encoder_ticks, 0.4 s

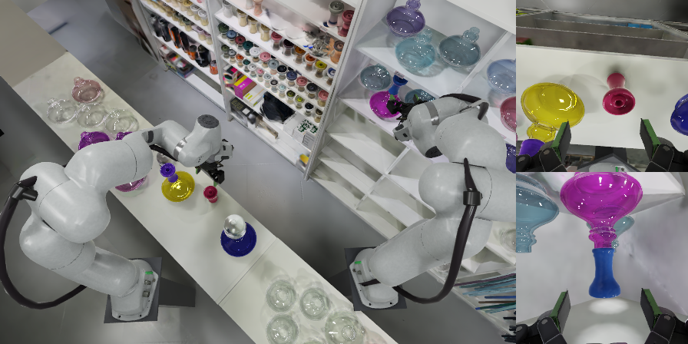R joints 31 -2 -47 -134 152 157 22, 616 -628 291, 93 -5 -38, 5 100 0, 88. L joints -22 8 -19 -130 4 124 -5, 362 174 147, -15 16 -98, -62 -78 -4, 87. Camera -149 -26 1308, 41 -1 -91, -4 -100 -1
2406,2030,1518,523,3774,3832,2294,88,1801,2134,1835,570,2098,3457,1996,87

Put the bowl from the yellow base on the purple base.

2406,2030,1518,523,3774,3832,2294,88,1870,1994,1902,592,2028,3295,2045,88
